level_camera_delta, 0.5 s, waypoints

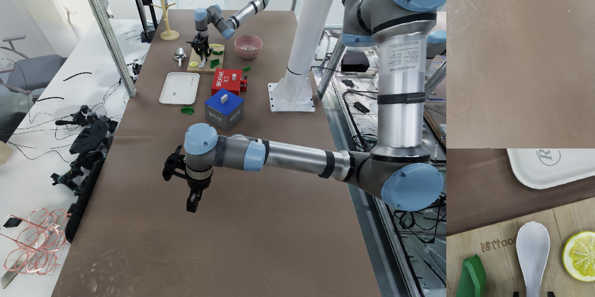R -138 954 1460, 0 100 1, -95 0 33, 32. L -88 730 323, -11 99 -5, 24 7 97, 87. Camera 1005, 0 81 58, 100 0 0

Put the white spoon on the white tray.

R499515497500500500501
